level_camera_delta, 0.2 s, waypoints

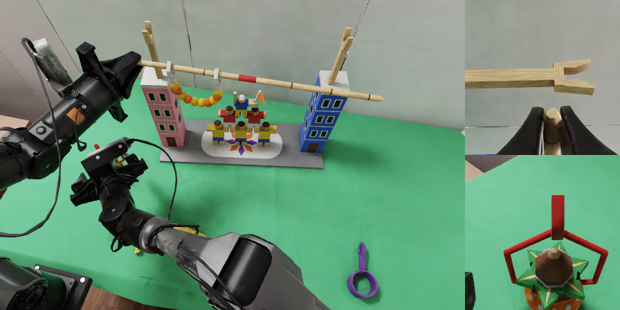R -294 626 334, -47 49 73, 84 0 54, 93. L -176 384 416, 53 0 85, 0 -100 0, 10. Camera 724, 0 86 51, 100 0 0

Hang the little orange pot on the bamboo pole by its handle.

R496514514498502499501 L500500500500500500490
